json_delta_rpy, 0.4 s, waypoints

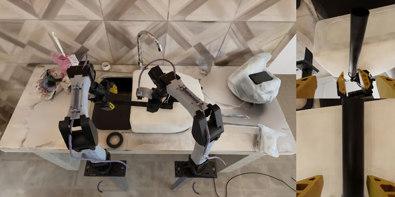R 288 8 179, 1 39 -92, 99 -10 -3, 50. L 280 187 242, 9 -52 -85, 98 -10 17, 70. Camera -184 8 979, 54 1 -84, 1 -100 0

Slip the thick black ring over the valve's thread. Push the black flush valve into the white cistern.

{"right": {"position": {"x": -43.5, "y": 4.1, "z": 50.0}, "rotation": {"roll": -0.6, "pitch": -7.9, "yaw": -6.7}, "grip": 1.00}, "left": {"position": {"x": 1.5, "y": -0.4, "z": -1.9}, "rotation": {"roll": 0.2, "pitch": 0.0, "yaw": -0.1}, "grip": 0.75}}
